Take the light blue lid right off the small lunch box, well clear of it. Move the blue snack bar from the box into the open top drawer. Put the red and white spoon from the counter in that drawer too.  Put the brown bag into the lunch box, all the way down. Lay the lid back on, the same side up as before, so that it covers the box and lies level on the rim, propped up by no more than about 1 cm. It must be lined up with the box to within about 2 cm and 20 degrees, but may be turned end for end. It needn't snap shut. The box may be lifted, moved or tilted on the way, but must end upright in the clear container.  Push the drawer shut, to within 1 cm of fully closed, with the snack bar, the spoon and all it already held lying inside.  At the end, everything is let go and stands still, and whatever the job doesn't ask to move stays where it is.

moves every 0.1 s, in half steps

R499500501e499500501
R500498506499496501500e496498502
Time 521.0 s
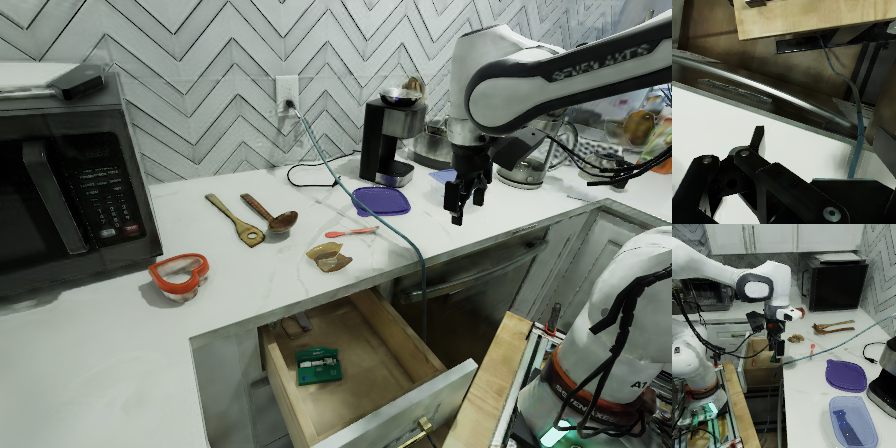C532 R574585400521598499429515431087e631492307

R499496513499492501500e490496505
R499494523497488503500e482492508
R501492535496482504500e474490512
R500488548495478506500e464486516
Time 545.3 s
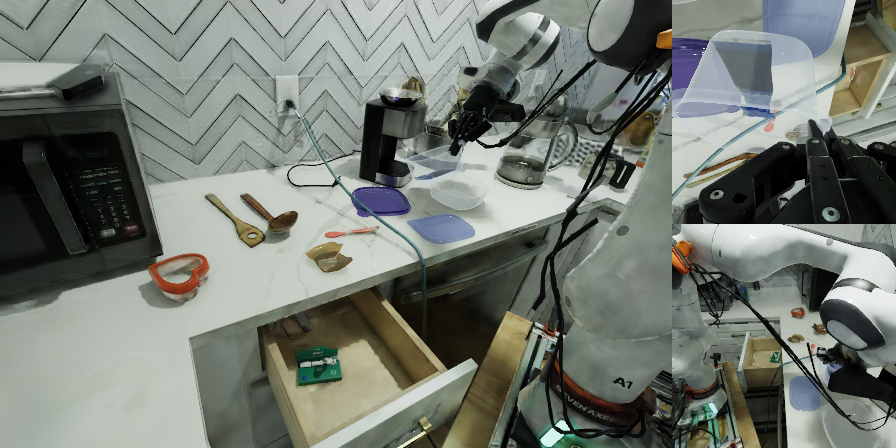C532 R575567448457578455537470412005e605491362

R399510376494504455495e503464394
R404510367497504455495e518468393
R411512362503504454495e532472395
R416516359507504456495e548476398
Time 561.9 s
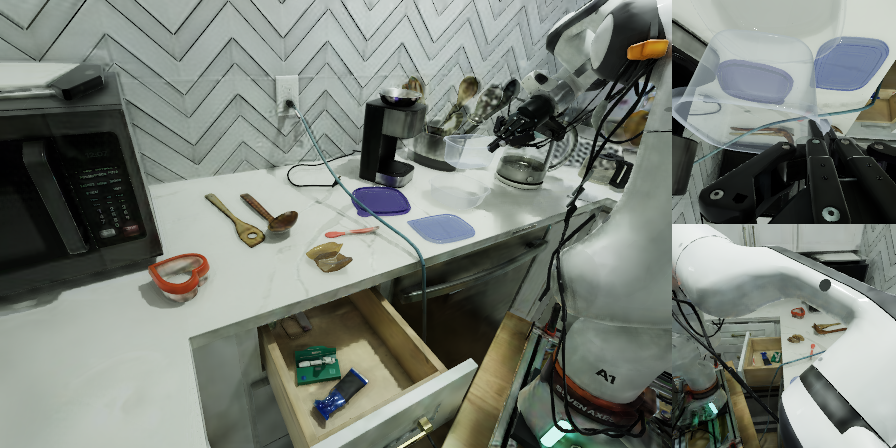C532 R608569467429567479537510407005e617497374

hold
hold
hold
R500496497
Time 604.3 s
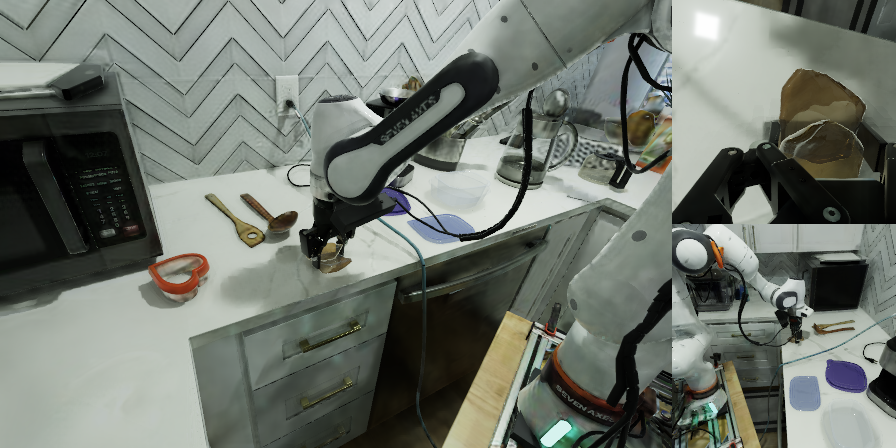C532 R501614394500600500424500435064e590488342

R507502501
R507502501
R504500501
hold
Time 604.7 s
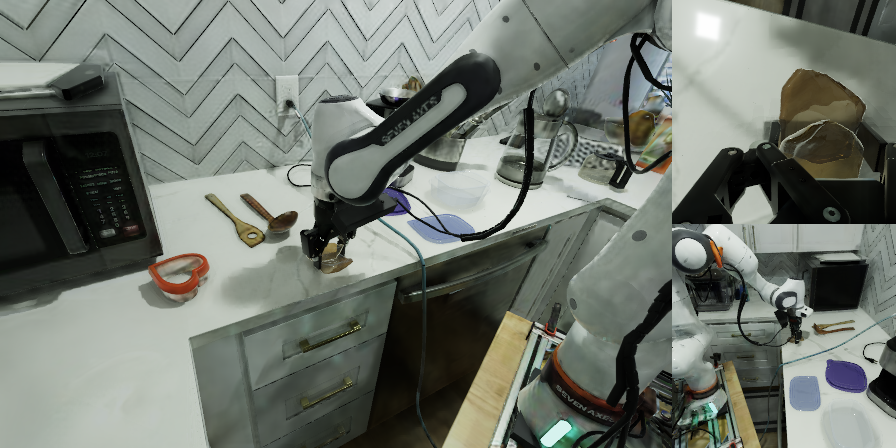C532 R501614394500600500424500435064e590488342

R504472501
R506442502
R519412509
R526388513
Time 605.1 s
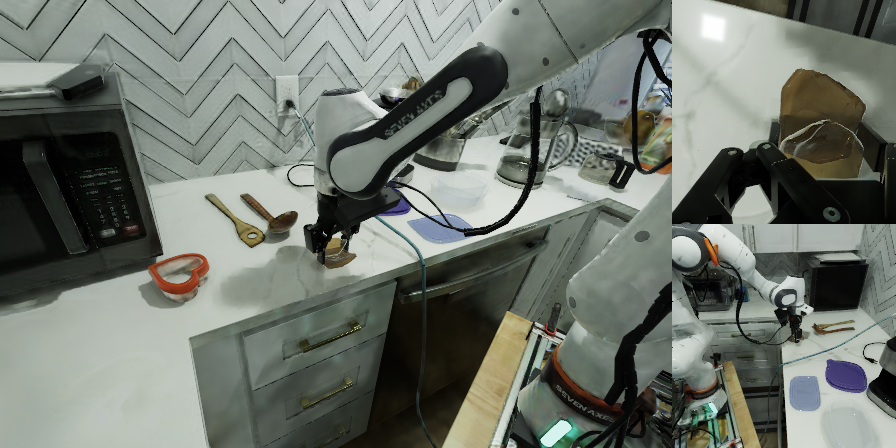C532 R504609395501600501423502436064e592487338

R532374518
R538370520496496504490
R523400513495496503490
R509434502493496505490
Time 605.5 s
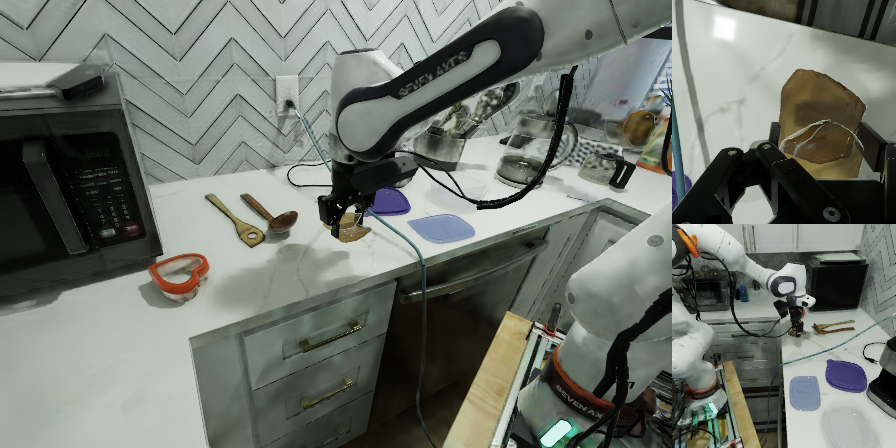C532 R511595399502600503423504437064e597486328

R493462493493496505490
R485478490490494505490
R485482490490494505490
R484482491490494505490
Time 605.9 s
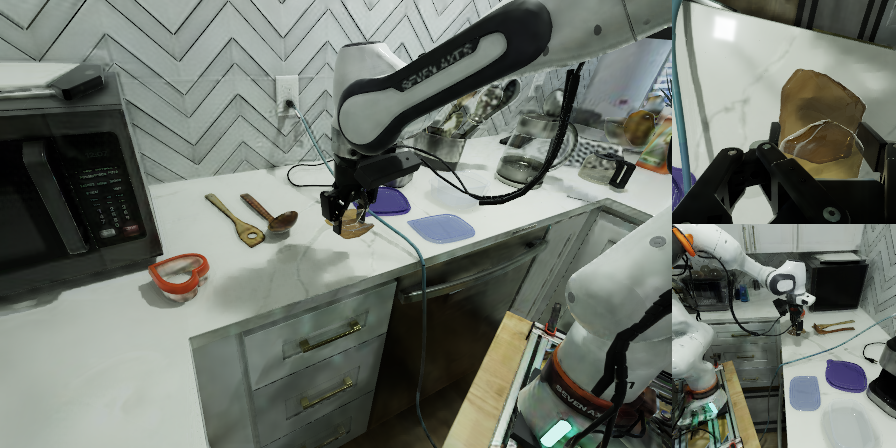C532 R511594399502600502423503436064e597486326

R486482495493496505490
R487484497
R491490498
R494498498
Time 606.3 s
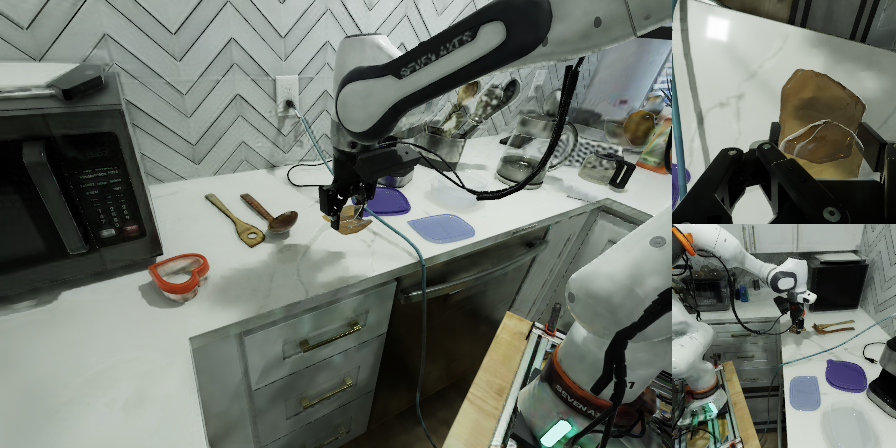C532 R510591399500600500424500435064e598486326

R497502497
R497504497
R499504499
R500504500
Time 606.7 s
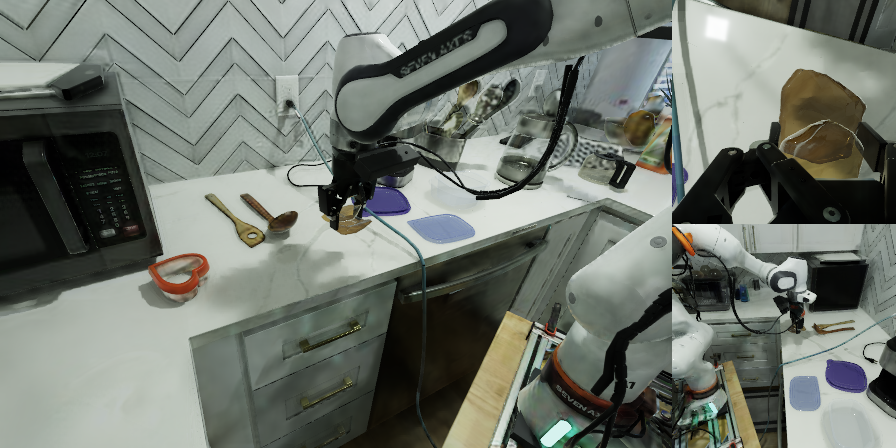C532 R509591398500600500424500435064e598486326

R500504500
hold
hold
hold
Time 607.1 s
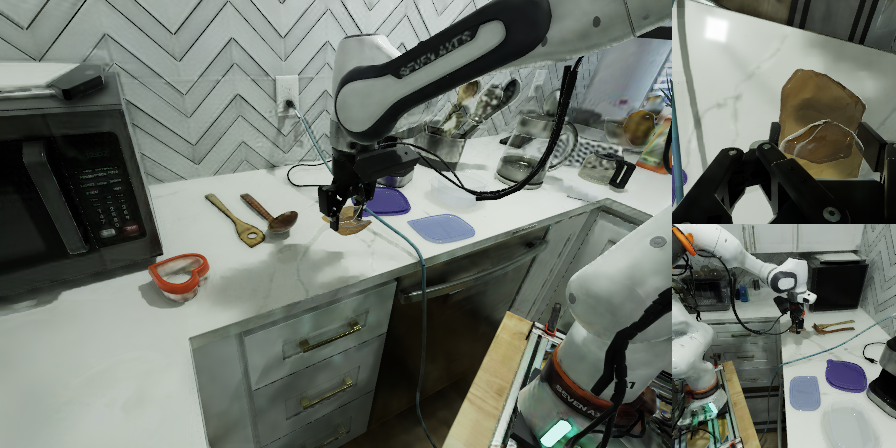C532 R509591398500600499424499435064e598486327

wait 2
R500500503e500500500
R504498511500498500490e499500504
R507496522500494500490e499500507
R512494538500488500490e498500514
R517492553500480503490e497500521
R525490568500476503490e497500527
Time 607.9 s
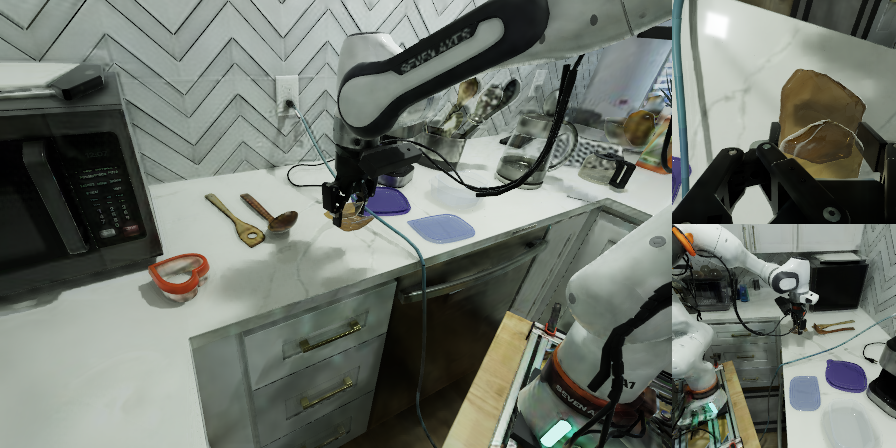C532 R511591402499600499427498431064e598486328

R533490583500470503490e495500533
R538490593500466503490e494500537
R546488602501464501490e494502543
R555488610500460500490e494502549
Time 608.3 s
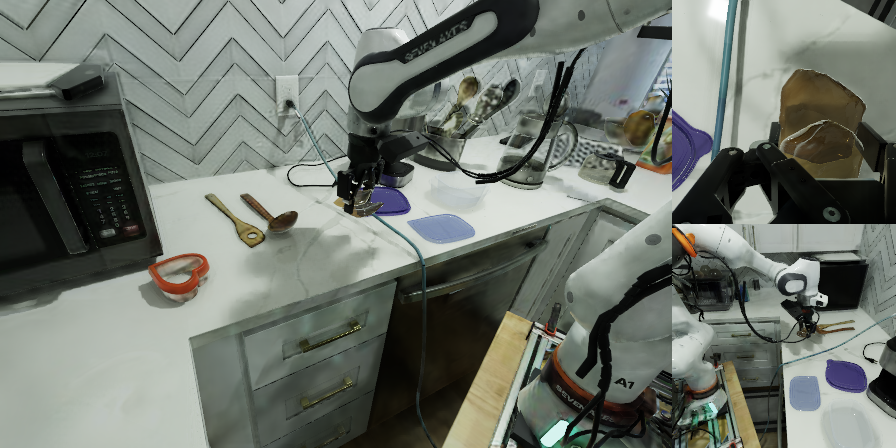C532 R517589414496600498439496421064e598486332

R565488616500458500490e496502550
R575490620501454499490e496504553
R587492622503452500490e500504554
R595492622504452498490e502506555
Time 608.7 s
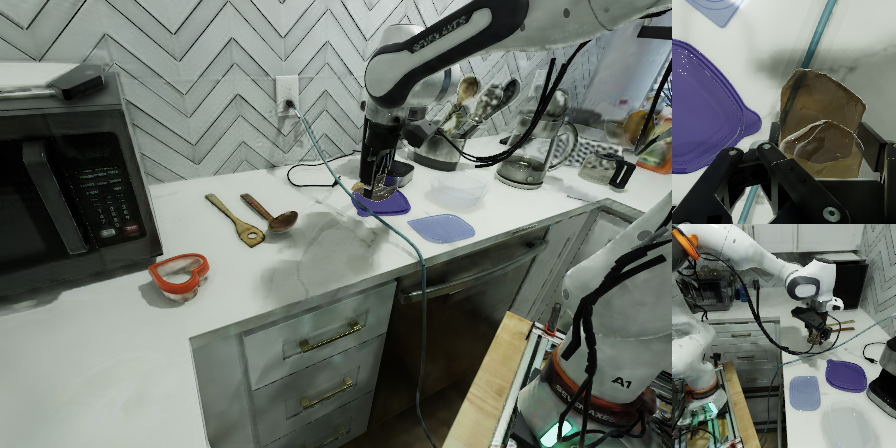C532 R528588431494600498456496410064e598486339

R604494621503450497490e503506554
R612494618503450497490e505508555
R619494616503450497490e505508555
R626496611504450496490e508510555
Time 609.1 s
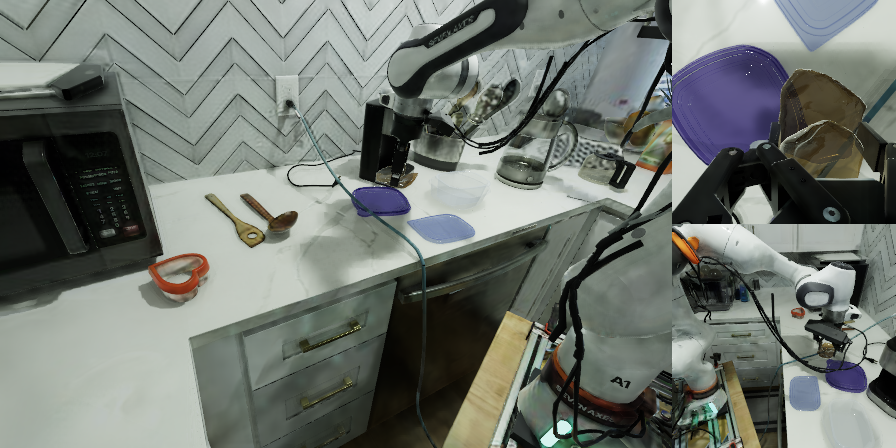C532 R545587448494600499478497403064e600487345

R630498607504450496490e509510553
R634500600502450494490e510510552
R636500591502452494490e512512550
R637500584502454494490e513512546
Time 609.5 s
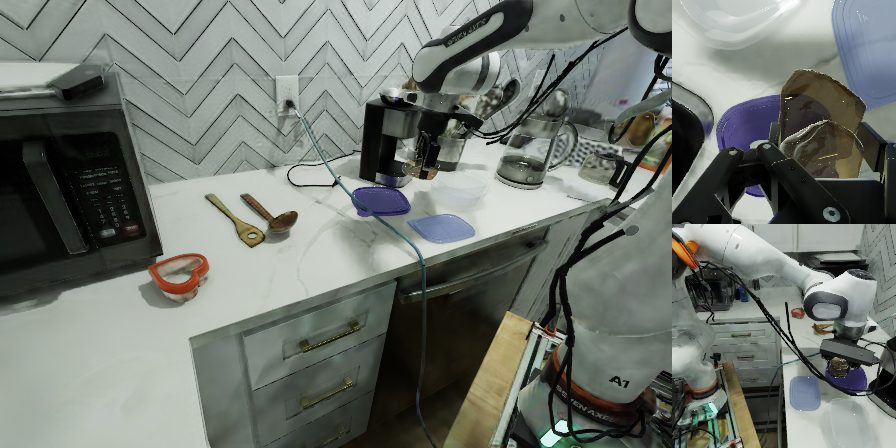C532 R565587462495600499500499400064e602488352

R633500576504456493490e514512544
R629500566502458491490e515512540
R623500558501460493490e515512537
R614500550501464493490e515510535
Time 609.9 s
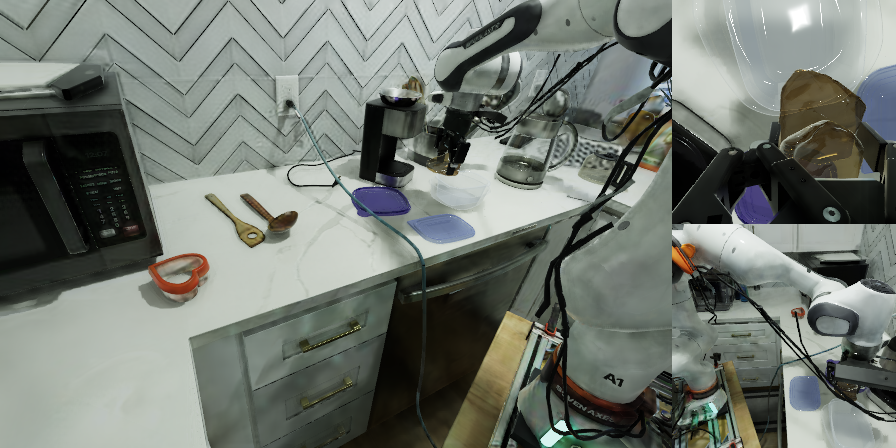C532 R584588471496600500519501402064e604489356

R603500543501468493490e512510532
R591500536500470494490e510510528
R577500528500474494490e509508524
R561498522500480494490e507508519
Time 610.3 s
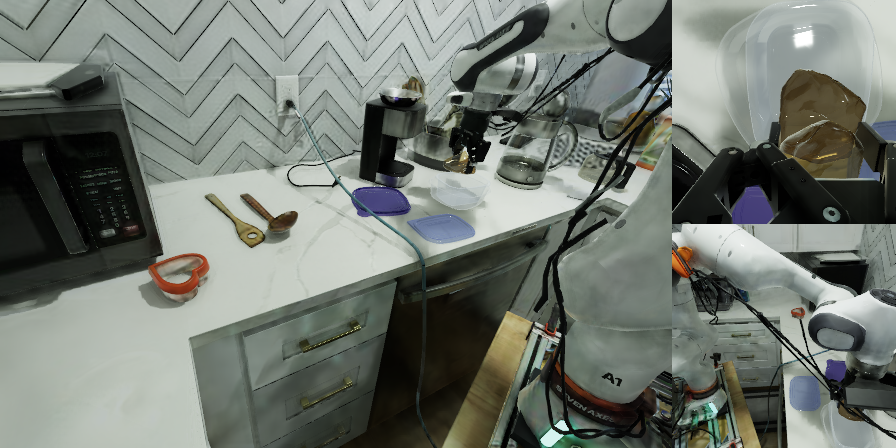C532 R597588476498600500531501405064e606490359

R539498516500484494490e505506515
R523498510500488494490e504504511
R515496508498492496490
R512496505498494496490
